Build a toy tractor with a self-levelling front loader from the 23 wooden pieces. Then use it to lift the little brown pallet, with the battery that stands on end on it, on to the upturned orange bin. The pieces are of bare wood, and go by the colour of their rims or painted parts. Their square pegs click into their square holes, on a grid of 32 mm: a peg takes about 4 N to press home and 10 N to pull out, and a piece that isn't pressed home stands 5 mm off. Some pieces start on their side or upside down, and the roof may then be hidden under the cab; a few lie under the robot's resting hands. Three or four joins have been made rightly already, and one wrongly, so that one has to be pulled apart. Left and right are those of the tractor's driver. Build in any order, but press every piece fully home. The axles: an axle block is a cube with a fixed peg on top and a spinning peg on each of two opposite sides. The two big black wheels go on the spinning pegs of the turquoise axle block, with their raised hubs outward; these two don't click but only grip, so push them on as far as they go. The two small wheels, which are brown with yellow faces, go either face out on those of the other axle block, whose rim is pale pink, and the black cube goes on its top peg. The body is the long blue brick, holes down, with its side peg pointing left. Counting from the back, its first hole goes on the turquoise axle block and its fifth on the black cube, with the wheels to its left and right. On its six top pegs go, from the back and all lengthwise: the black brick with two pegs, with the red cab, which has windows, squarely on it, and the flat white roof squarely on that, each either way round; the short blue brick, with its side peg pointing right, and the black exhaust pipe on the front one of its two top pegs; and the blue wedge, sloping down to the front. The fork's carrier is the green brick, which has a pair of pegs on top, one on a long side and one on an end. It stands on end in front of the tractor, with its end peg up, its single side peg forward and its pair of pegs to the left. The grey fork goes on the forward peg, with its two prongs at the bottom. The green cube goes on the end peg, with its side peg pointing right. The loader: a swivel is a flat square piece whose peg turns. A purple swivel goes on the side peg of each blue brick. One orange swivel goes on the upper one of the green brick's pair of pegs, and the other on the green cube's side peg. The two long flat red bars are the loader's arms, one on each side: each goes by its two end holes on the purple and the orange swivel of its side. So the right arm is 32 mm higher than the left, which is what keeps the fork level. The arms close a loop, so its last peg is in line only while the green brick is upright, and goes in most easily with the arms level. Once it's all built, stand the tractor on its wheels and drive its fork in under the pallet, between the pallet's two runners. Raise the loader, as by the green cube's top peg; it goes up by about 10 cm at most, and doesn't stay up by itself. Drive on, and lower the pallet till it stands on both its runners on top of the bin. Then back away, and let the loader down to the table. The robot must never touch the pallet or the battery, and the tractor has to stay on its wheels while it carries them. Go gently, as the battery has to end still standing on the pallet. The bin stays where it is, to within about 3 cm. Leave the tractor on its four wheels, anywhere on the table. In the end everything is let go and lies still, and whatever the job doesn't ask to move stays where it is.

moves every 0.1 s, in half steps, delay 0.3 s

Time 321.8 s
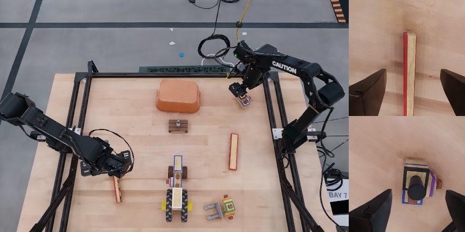C566 R569737384496600492582508557053 L431739300502600504596497529053

R518478511496424530500
R520480511498426533500
R521486513504426535500
R524490514507428537500
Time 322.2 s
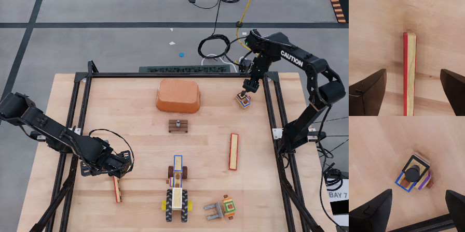C566 R573729384487597480540523589053 L431739300502600504596497529053

R523502512513432539500
R521512513518436540500
R508524507517448534500
R497530502517458530500
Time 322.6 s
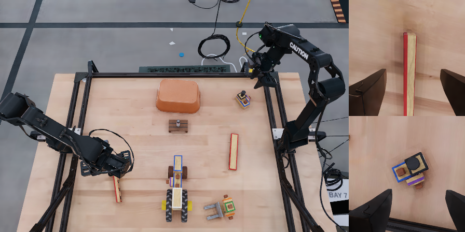C566 R578726386474593473486524596053 L431739300502600504596497529053

R487532493510476517500
R486530492507488508500
R491518496
R497506499
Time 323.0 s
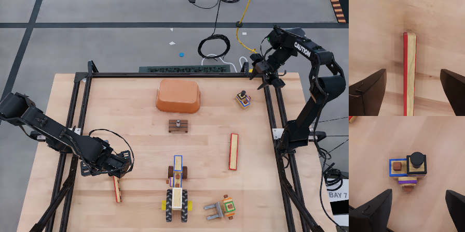C566 R581731387462588472452507587053 L431739300502600504596497529053

hold
hold
hold
R487518493498502501487
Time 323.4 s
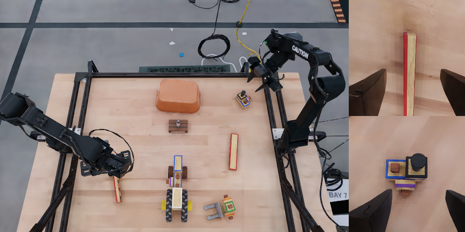C566 R579734386461588473449504586053 L431739300502600504596497529053

R477534488498502501487
R470552483498502501491
R469558485
R475548484
